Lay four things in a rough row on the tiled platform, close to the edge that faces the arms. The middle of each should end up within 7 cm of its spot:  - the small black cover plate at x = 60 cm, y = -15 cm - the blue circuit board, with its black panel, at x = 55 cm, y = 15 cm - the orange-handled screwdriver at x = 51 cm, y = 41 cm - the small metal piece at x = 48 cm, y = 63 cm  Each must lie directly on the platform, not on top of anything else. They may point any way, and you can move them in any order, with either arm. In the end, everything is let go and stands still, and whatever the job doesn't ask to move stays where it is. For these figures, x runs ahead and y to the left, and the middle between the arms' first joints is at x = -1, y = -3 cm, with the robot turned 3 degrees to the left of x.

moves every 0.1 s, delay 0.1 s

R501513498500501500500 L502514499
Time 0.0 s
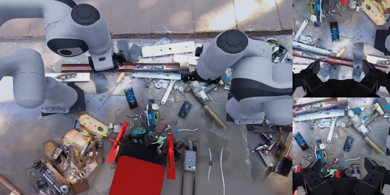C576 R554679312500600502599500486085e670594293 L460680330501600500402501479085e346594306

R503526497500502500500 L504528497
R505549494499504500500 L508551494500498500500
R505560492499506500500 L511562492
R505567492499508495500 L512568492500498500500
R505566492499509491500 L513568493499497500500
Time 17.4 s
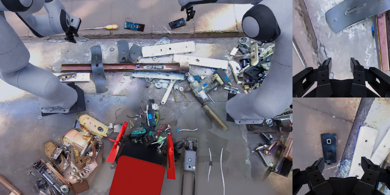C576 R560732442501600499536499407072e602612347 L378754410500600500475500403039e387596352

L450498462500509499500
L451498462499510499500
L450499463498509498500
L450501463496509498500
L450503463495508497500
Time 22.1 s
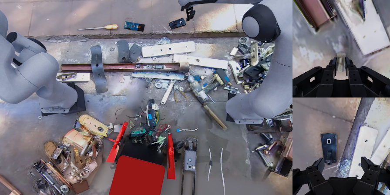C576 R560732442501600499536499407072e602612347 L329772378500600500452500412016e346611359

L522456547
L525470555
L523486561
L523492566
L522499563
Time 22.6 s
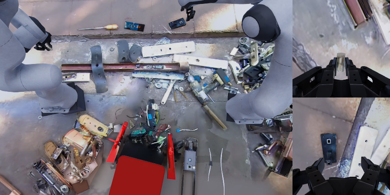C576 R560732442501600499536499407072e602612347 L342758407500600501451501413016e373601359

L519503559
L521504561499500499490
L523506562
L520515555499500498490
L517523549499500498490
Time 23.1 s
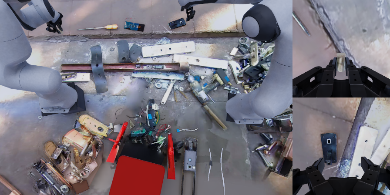C576 R560732442501600499536499407072e602612347 L355761438501600500451501413016e381610370

L510525529
L504522515500499498490
L501514501
L500509500
L501504500500500499521
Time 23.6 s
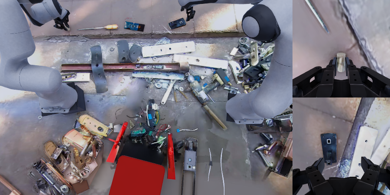C576 R560732442501600499536499407072e602612347 L357771446503600499452501412016e382620379

L501502499500500499521
L499500499500500500521
L500500499500500500512
hold
hold
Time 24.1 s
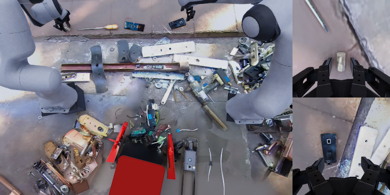C576 R560732442501600499536499407072e602612347 L358771446504600499452501413037e382619378

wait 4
L500486500
L500473500
L500450498500500501500
L500439496500500503500
L504439482
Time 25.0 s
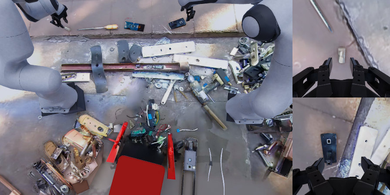C576 R560732442501600499536499407072e602612347 L357754447502600501452502413037e382610370

L506445470
L505466465
L504478471
L503494485
L501499496
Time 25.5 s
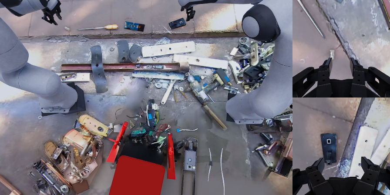C576 R560732442501600499536499407072e602612347 L360737433501600500452501412037e382596352

L499501502
hold
hold
hold
hold
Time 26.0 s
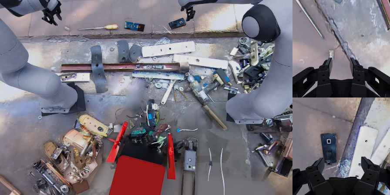C576 R560732442501600499536499407072e602612347 L359737434501600500452501412037e382596352

hold
hold
hold
hold
hold
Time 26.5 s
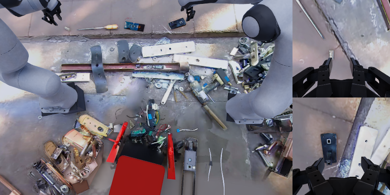C576 R560732442501600499536499407072e602612347 L360737434501600500452501412037e382596352

hold
hold
hold
hold
hold
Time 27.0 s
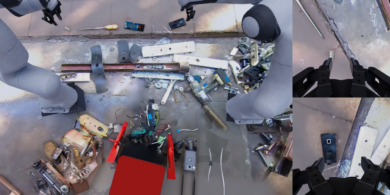C576 R560732442501600499536499407072e602612347 L360737434501600500452501412037e382596352

done
